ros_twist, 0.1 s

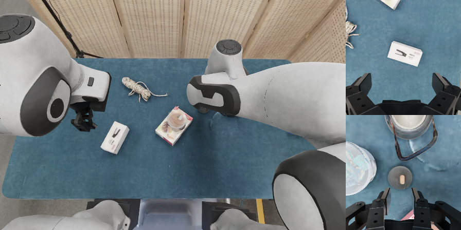R 507 -132 115, 0 0 -100, -98 -17 0, 30. L 335 244 325, 2 0 -100, -100 1 -2, 85. Camera 136 4 851, 36 2 -93, 6 -100 1

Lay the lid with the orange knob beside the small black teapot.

right_twist: {linear: {x: -0.003, y: 0.006, z: 0.040}, angular: {x: 0.00, y: 0.00, z: 0.00}}
right_gripper: {position: 0.030}
left_twist: {linear: {x: 0.000, y: 0.000, z: 0.000}, angular: {x: 0.00, y: 0.00, z: 0.00}}
left_gripper: {position: 0.085}
